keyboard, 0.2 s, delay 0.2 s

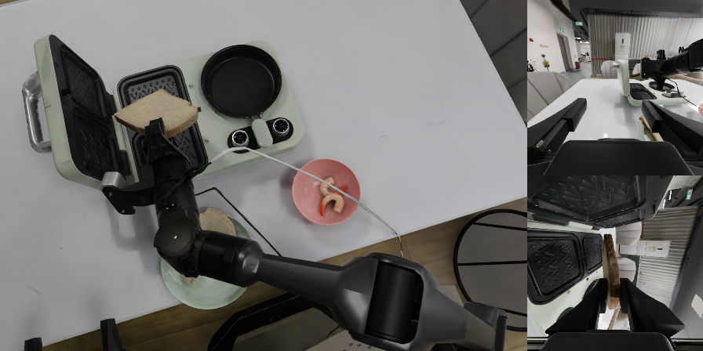R -162 576 237, -29 36 89, -8 -93 35, 14. L -266 577 -72, -25 5 97, 97 2 25, 84. Camera 763, 1 96 27, 100 -1 0

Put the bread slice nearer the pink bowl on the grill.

R> a2 f18 k1 l1 x1
